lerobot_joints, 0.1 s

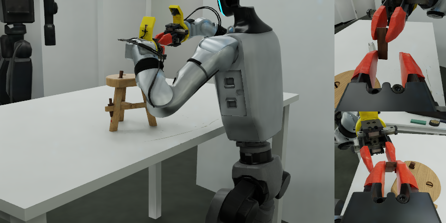R joints -66 -51 29 -16 73 37 37, 249 46 256, 0 98 -20, 100 1 5, 12. L joints -24 55 18 -36 -65 49 -45, 238 67 234, 32 -95 -8, -95 -31 -6, 28. Camera -548 1095 352, 57 -79 -23, -81 -59 1
{"right_j1.pos": -65.9, "right_j2.pos": -50.7, "right_j3.pos": 29.0, "right_j4.pos": -16.1, "right_j5.pos": 73.1, "right_j6.pos": 36.9, "right_j7.pos": 36.8, "right_grip.pos": 14, "left_j1.pos": -24.0, "left_j2.pos": 55.2, "left_j3.pos": 18.3, "left_j4.pos": -35.9, "left_j5.pos": -64.6, "left_j6.pos": 48.7, "left_j7.pos": -45.4, "left_grip.pos": 32}

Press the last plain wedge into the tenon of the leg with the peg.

{"right_j1.pos": -80.2, "right_j2.pos": -44.5, "right_j3.pos": 35.2, "right_j4.pos": -9.1, "right_j5.pos": 75.2, "right_j6.pos": 53.3, "right_j7.pos": 14.0, "right_grip.pos": 0, "left_j1.pos": -17.9, "left_j2.pos": 62.3, "left_j3.pos": 24.7, "left_j4.pos": -36.8, "left_j5.pos": -66.1, "left_j6.pos": 55.6, "left_j7.pos": -47.8, "left_grip.pos": 29}
